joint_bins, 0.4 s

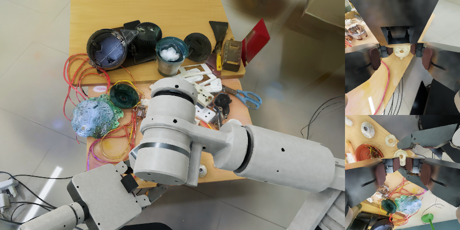R joints 141 -91 15 82 48 -98 39, 408 -128 69, 0 -1 -100, -56 83 -1, 22. L joints -74 -96 147 -90 11 35 5, 404 -138 31, 40 -68 -61, -87 -50 0, 59. Torso joints 24. Base. Camera 235 -67 813, 42 -15 -90, -10 -99 12

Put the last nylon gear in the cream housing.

122 128 122 119 123 141 125 54 128 128 128 128 128 128 128 147 128 128 128 128
